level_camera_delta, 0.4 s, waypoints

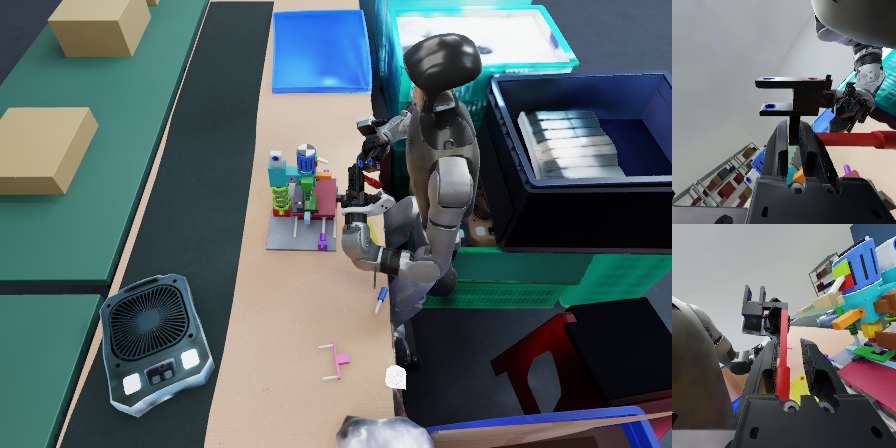R 72 776 797, -40 -24 -88, -85 47 25, 23. L 53 728 728, 2 -42 91, 55 76 34, 10. Camera 948, 0 79 61, 100 0 0

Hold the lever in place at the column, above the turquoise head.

R485469516508504525501 L490485446512501483490
